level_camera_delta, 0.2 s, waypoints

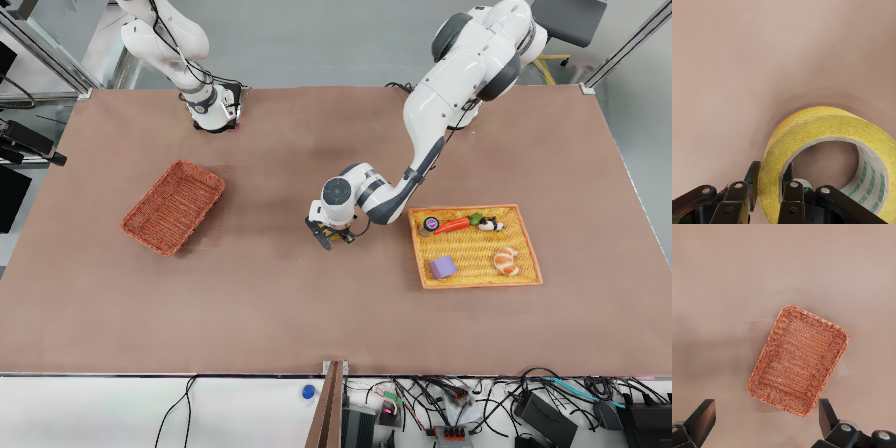R -581 424 287, 2 100 3, -100 2 7, 84. L 0 901 289, 1 100 1, -58 0 81, 19. Camera 938, -2 94 34, 100 2 0

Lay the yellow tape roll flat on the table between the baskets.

L496507496498500502529
